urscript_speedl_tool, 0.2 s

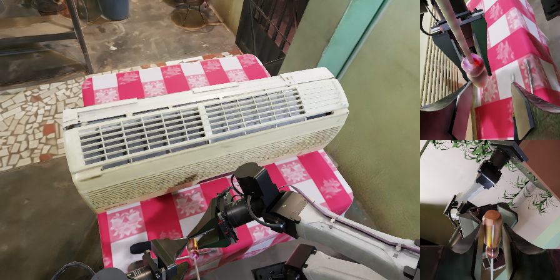R 33 598 146, -86 43 -27, 50 62 -61, 24. L 10 595 112, 88 27 40, 11 69 -71, 51. Camera 777, 9 81 58, 99 -11 0

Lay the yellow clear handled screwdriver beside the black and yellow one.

speedl(in_tool([0.005, -0.002, 0.000, 0.01, 0.03, 0.00]), a=5) # right
rq_move(255) # right
speedl(in_tool([-0.002, 0.006, -0.033, -0.02, 0.00, -0.01]), a=5) # left
rq_move(105) # left
